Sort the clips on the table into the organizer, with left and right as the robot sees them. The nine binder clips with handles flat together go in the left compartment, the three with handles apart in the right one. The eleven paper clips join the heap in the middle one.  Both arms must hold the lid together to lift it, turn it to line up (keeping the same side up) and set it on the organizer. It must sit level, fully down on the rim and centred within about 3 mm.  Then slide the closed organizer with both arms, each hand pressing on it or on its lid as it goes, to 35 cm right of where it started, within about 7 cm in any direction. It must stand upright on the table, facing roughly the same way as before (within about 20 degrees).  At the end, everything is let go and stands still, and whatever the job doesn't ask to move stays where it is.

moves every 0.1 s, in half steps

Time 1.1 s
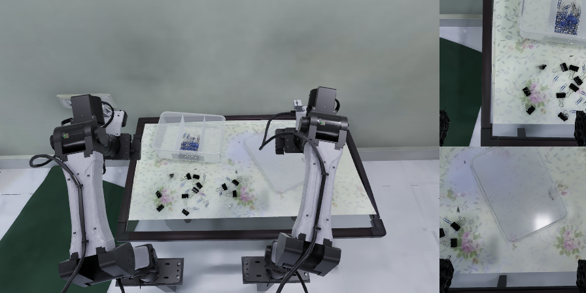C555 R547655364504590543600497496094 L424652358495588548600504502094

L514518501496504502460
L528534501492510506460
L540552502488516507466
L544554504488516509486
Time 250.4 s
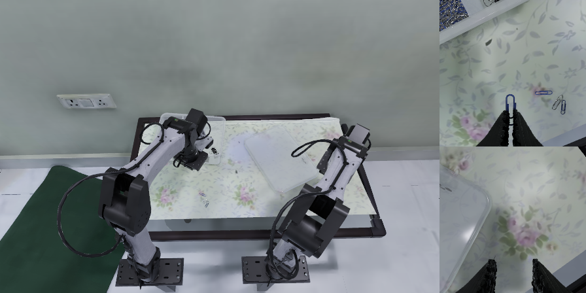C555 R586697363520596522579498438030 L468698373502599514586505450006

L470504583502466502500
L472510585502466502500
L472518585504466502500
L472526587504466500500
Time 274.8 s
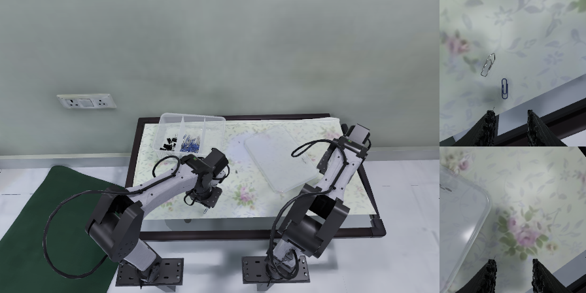C555 R586697363520596522579498438030 L480711344504600506589499454026

L481538485489494514500
L483534485489496512500
L483532485491498512500
L483528485492500510500
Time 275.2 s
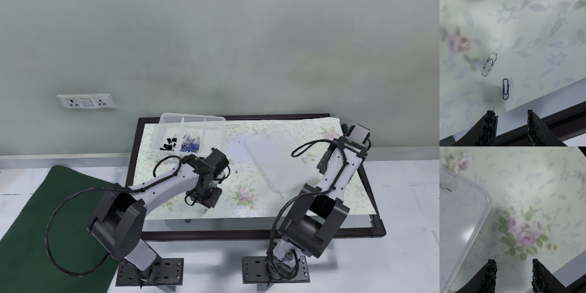C555 R586697363520596522579498438030 L480712344503600505590500456026

L483528485492500510500
L483528485492500510500
L483528485492500510500
L485526487494500510500
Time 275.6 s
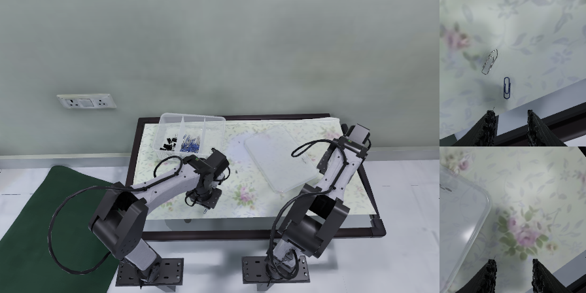C555 R586697363520596522579498438030 L479714343500600503590501456026

L488518491496500506500
L494508496
hold
hold
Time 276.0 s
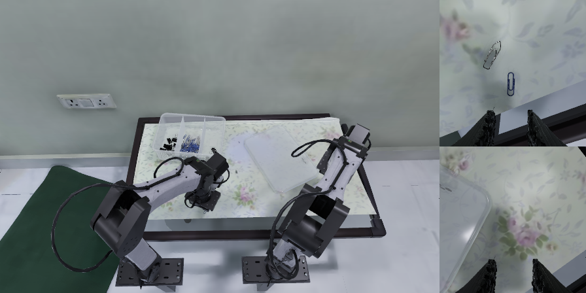C555 R586697363520596522579498438030 L478715342498600502590502456026

hold
hold
hold
hold
L500524502
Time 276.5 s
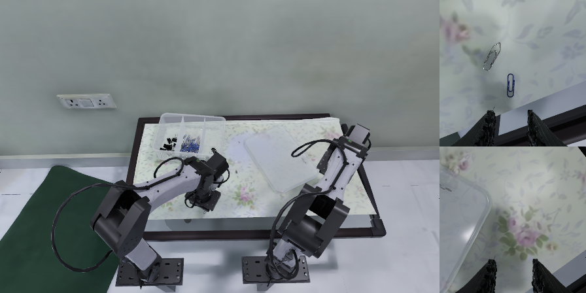C555 R586697363520596522579498438030 L478716342498600502590502456026

L500550502
L500558502
L504554506
L507530512
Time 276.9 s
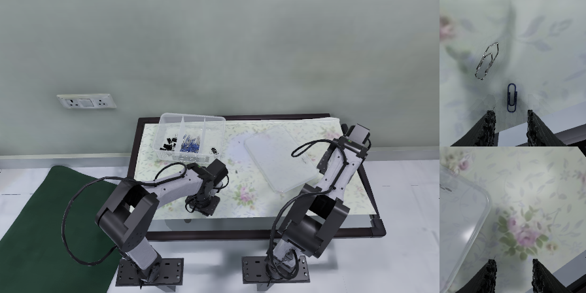C555 R586697363520596522579498438030 L477724341497600500590503456026

L507512512
L506504510
L502504506
L500504502
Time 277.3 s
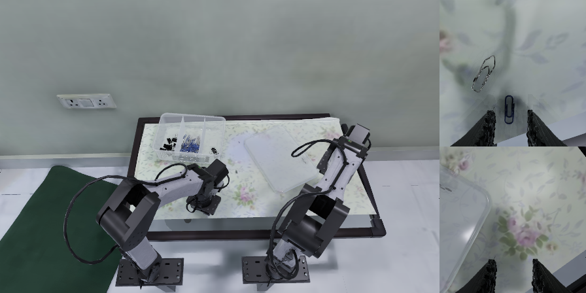C555 R586697363520596522579498438030 L478724342499600503590502456026

hold
L498510500
L498516500
L500520500
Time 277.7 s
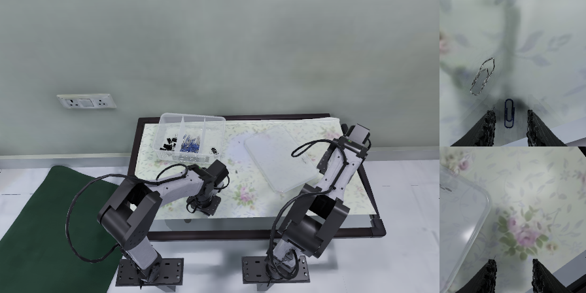C555 R586697363520596522579498438030 L478726342499600502590502456026

L500520500
L500516500500502502495
L500516500498502502495
L500516498498502500494
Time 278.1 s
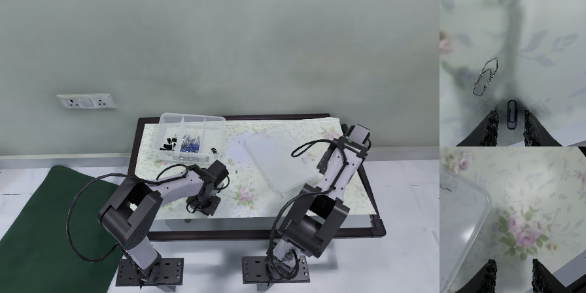C555 R586697363520596522579498438030 L478726342498600503590503456021

L502516498498502500494
L502516498498502500494
L502516496496502500494
L500516496496502500494
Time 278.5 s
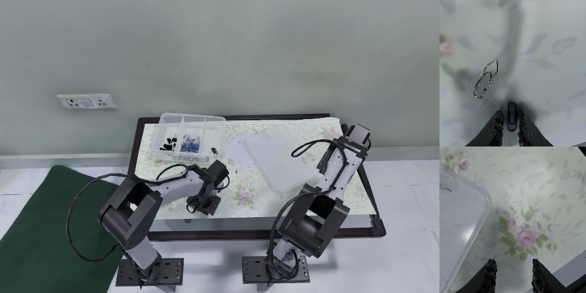C555 R586697363520596522579498438030 L478726342498600503590503456014

L500516496496502500494
L500516494496502500495
L500516494496502500495
L500516492496502500495
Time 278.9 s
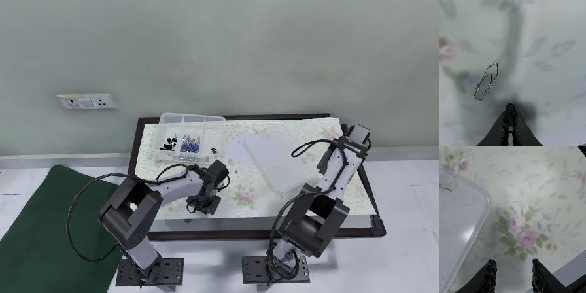C555 R586697363520596522579498438030 L478726343498600504589504455006

L498516492496502500495
L498516492496502500495
L498516492496500500495
L498494492496502500507
L498472492
L498438492
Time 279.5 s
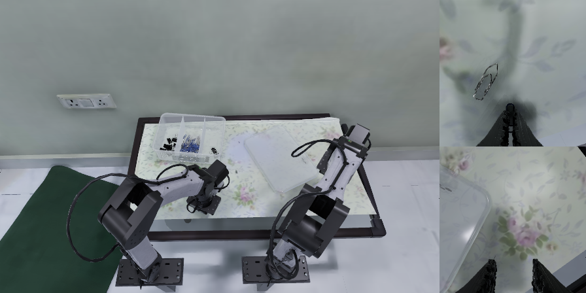C555 R586697363520596522579498438030 L478726342498600503589504455006

L500402494
L502406498
L504422498
L496450490
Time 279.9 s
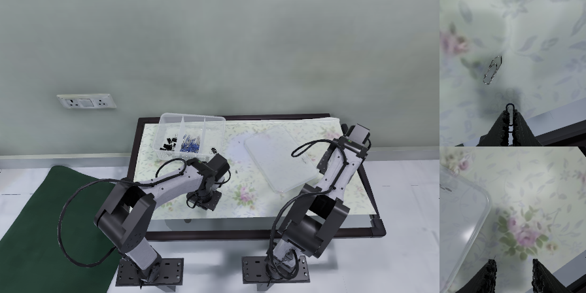C555 R586697363520596522579498438030 L478719343497600503589504455006

L497462488
L500462494
L502462496
L504466498
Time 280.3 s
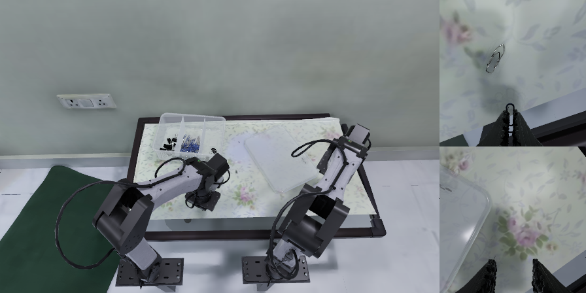C555 R586697363520596522579498438030 L477716342496600502589504455006

L506474498
L504488496
L502498496
hold
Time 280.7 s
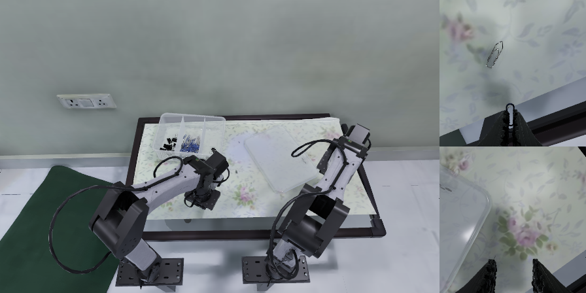C555 R586697363520596522579498438030 L478714342498600502589503455006

hold
hold
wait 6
L497486520502496500500
L490472538504492500500
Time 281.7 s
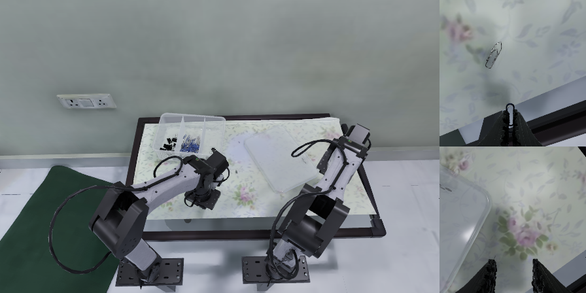C555 R586697363520596522579498438030 L478712343499600503589502455006

L483460557506490500500
L473462565504488502500
L467470565502488506500
L463478564500490508500
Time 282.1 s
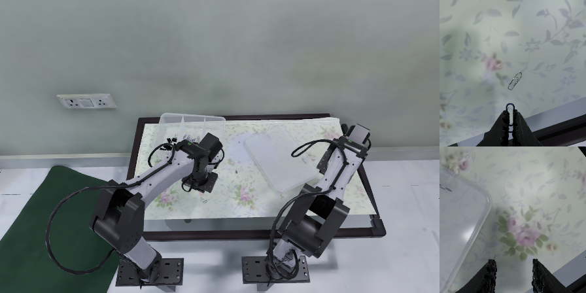C555 R586697363520596522579498438030 L477704355503600509592501462006

L463482566500490508500
L463484568500490508500
L463486572502490508500
L465488572502490508500
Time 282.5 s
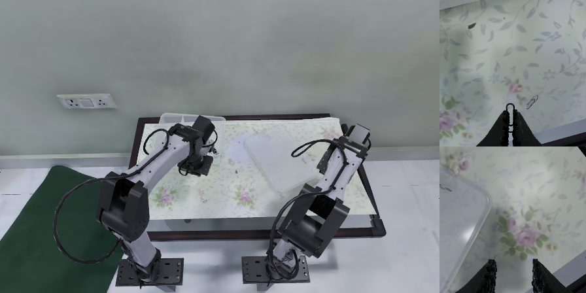C555 R586697363520596522579498438030 L473699367503599513595501468006

L462492574502490508500
L464496576502488508500
L462504578502488508500
L462508578502488508500
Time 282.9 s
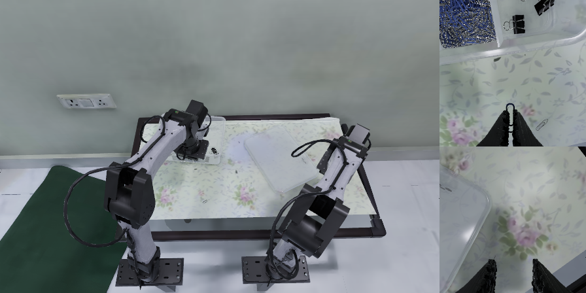C555 R586697363520596522579498438030 L470695380503599517597501474006

L462518580502488506500
L462522582502488506500
L464534580502488506500
L468544581502488506500
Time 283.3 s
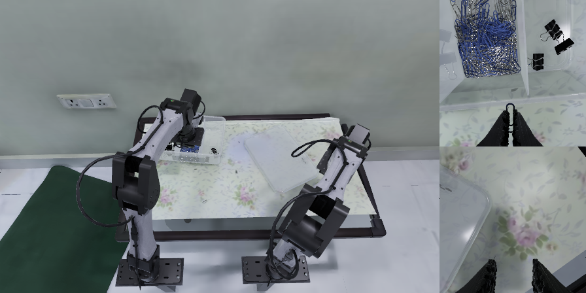C555 R586697363520596522579498438030 L466696393503598519598501481006

L472558575504488504500
L475568573506488504500
L479578569508488502500
L483582569510486502500
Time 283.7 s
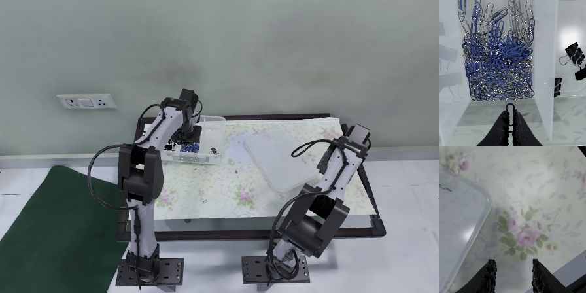C555 R586697363520596522579498438030 L463705400502598519599501485006

L487580561510490502500
L490578550508492502500
L488570537506492502500
L487568527504492504500
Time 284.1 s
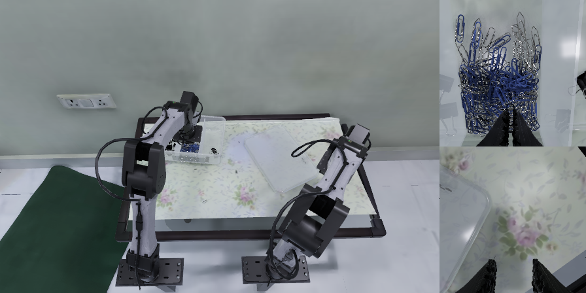C555 R586697363520596522579498438030 L463712406502597522599501486006

L487560517502492504514
L487552511500494504508
L486542507500494506500
L486536505498494506500
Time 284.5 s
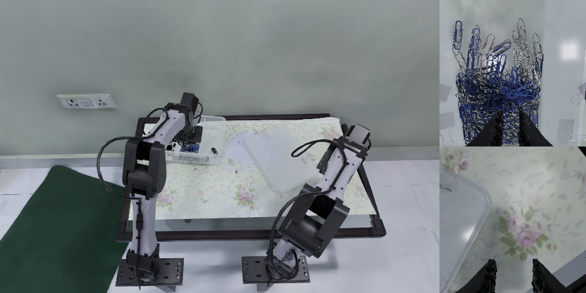C555 R586697363520596522579498438030 L464714407503597524599501486014

L484516499498494506500
L484496493498494506500
L487472481496502508500
L489446473494510510500
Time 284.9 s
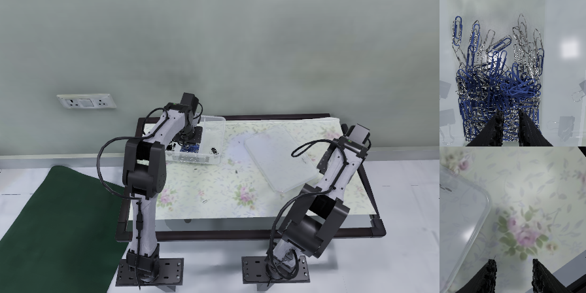C555 R586697363520596522579498438030 L463713406502598521599501486014

L494426462495520512500
L498414454497526512500
L501422436495530512511
L509432426495532512511
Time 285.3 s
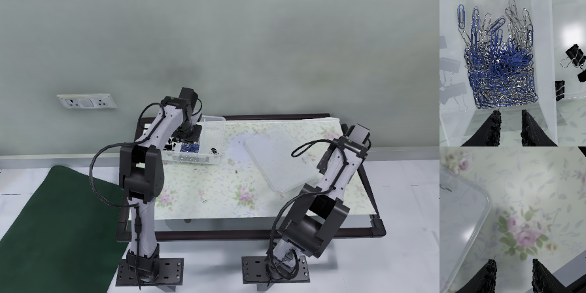C555 R586697363520596522579498438030 L463702400502598519597503474021

L514452419493532512507
L512470408491532512500
L511494402487532513500
L511506402487532513500
